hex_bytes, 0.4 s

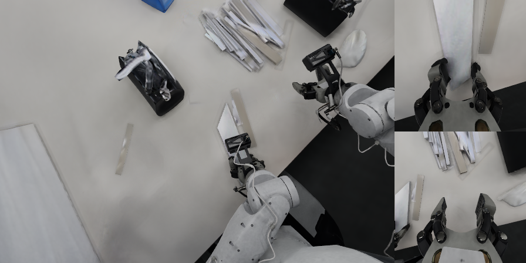R 317 738 204, -30 79 53, 87 0 50, 73. L 143 839 -42, -13 94 30, 95 3 32, 50. Camera 853, 0 100 7, 100 0 0

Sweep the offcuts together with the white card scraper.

80080080080080080066B8315E26B27EF7EC837A2E
